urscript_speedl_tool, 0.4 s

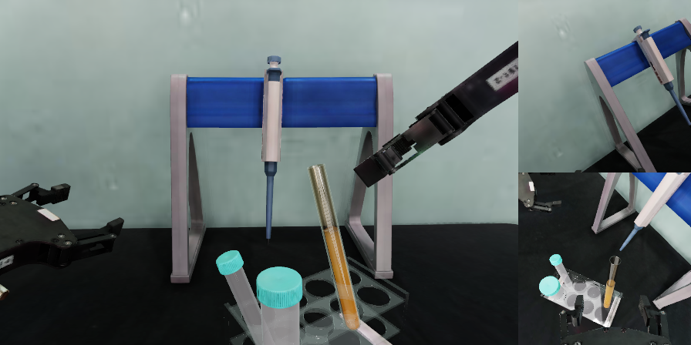R 110 66 273, -56 70 45, 58 -6 81, 69. L -186 141 324, 33 7 94, 86 38 -33, 69. Camera 275, 0 29 96, 100 0 0

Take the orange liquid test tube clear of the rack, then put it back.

speedl(in_tool([0.018, -0.017, 0.005, 0.09, -0.06, 0.00]), a=5) # right
rq_move(0) # right
speedl(in_tool([0.000, 0.000, 0.000, 0.00, 0.00, 0.00]), a=5) # left
rq_move(0) # left
